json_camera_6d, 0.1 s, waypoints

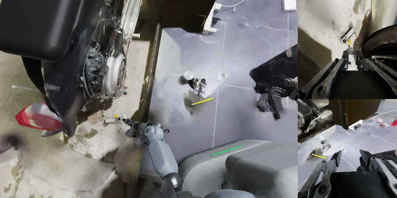R 601 -99 923, -44 -56 70, 83 -55 8, 59. L -158 135 1172, -62 -16 77, -64 -46 -62, 14. Camera 1284, 0 -18 -98
{"right": {"position": [0.601, -0.099, 0.923], "rotation": [-0.337, -0.620, -0.709, 0.832, -0.549, 0.085], "gripper": 0.059}, "left": {"position": [-0.158, 0.135, 1.172], "rotation": [-0.454, 0.871, -0.188, -0.637, -0.465, -0.615], "gripper": 0.014}}

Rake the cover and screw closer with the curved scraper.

{"right": {"position": [0.602, -0.100, 0.923], "rotation": [-0.340, -0.617, -0.710, 0.831, -0.551, 0.081], "gripper": 0.059}, "left": {"position": [-0.144, 0.166, 1.160], "rotation": [-0.521, 0.818, -0.243, -0.626, -0.560, -0.543], "gripper": 0.001}}
